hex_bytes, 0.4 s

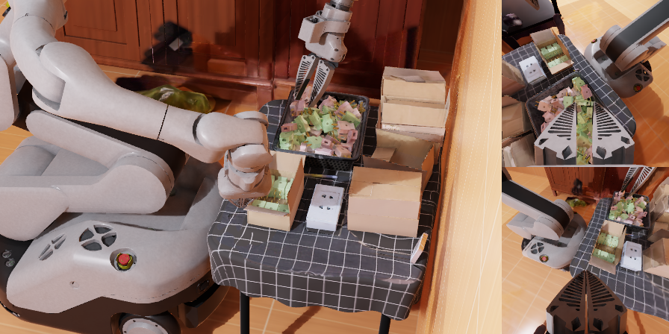R -20 1120 1283, -6 87 50, 99 0 11, 0. L 137 1133 1691, -31 91 -29, -68 0 74, 38. Base. Camera 1262, 0 63 78, 100 0 0

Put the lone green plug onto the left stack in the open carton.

800800800800800800FFF800800800800800800B039067FD802
